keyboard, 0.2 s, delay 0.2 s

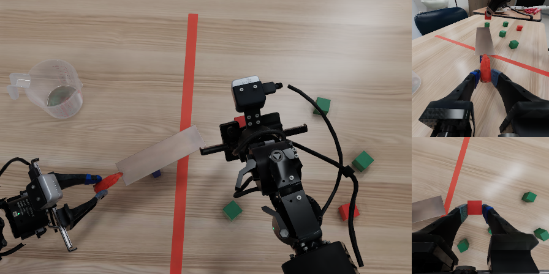R 62 806 295, -14 80 58, 97 0 23, 24. L -177 843 199, 86 28 44, 45 2 -89, 19. Camera 908, 0 95 32, 100 0 0

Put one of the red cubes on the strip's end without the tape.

R> a14 r4 s5 q3 x24 L> a1 f1 x19
